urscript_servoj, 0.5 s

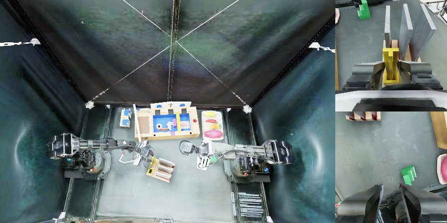R joints -1 -12 7 1 95 17, -4 -178 259, 1 -1 -100, 95 -30 1, 24. L joints 16 -11 52 -87 25 108, 18 90 113, -24 -76 -60, -95 30 0, 21. Camera -198 29 1249, 43 -2 -90, 2 -100 3
servoj([-0.0198, -0.2175, 0.1156, 0.0095, 1.6569, 0.2984]) # right
rq_move(161) # right
servoj([0.2861, -0.1863, 0.9053, -1.5100, 0.4406, 1.8915]) # left
rq_move(171) # left

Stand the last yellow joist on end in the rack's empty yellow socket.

rq_move(159) # right
servoj([0.2846, -0.1745, 0.9011, -1.5009, 0.4441, 1.8774]) # left
rq_move(107) # left
